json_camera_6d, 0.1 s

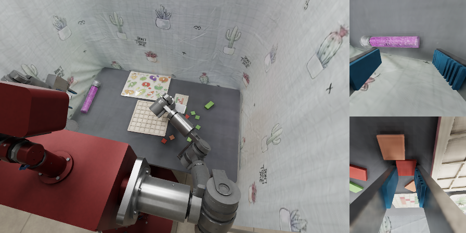R 5 -21 1050, 12 19 97, -95 -28 17, 23. L -553 -88 934, 7 20 98, -19 97 -18, 74. Camera 910, 0 -50 -86
{"right": {"position": [0.005, -0.021, 1.050], "rotation": [-0.305, 0.940, -0.152, -0.945, -0.279, 0.169], "gripper": 0.023}, "left": {"position": [-0.553, -0.088, 0.934], "rotation": [0.980, 0.169, -0.102, -0.185, 0.966, -0.181], "gripper": 0.074}}

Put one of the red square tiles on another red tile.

{"right": {"position": [0.004, -0.026, 1.041], "rotation": [-0.306, 0.940, -0.151, -0.944, -0.280, 0.173], "gripper": 0.014}, "left": {"position": [-0.552, -0.086, 0.935], "rotation": [0.980, 0.168, -0.103, -0.185, 0.965, -0.184], "gripper": 0.074}}
